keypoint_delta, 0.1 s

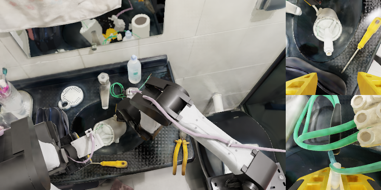R -86 1025 434, -43 64 64, 89 42 18, 8. L -192 855 215, 23 89 40, 51 24 -83, 48. Camera 1027, 0 90 43, 100 0 0

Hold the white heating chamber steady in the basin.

R491493500521507508508500503 L492486506495503503490496509
